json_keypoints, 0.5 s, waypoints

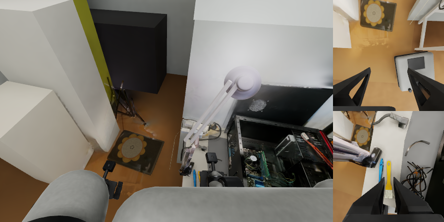R 332 -122 73, 46 10 -88, 3 -99 -10, 20. L 297 317 37, 33 -6 -94, -17 -99 1, 89. Base. Camera 65 62 790, 70 0 -72, 0 -100 1
{"right": {"points": [277.2, -133.9, 178.8, 331.8, -102.0, 74.8, 332.9, -142.1, 70.9]}, "left": {"points": [257.3, 324.7, 149.9, 287.9, 263.3, 37.3, 306.4, 371.0, 36.6]}, "base": [0.0, 0.0, 0.000]}

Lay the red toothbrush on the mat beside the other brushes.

{"right": {"points": [349.1, -197.7, 283.4, 398.8, -160.7, 178.7, 400.5, -200.0, 173.1]}, "left": {"points": [257.2, 324.8, 149.7, 287.7, 263.3, 37.1, 306.2, 371.0, 36.4]}}
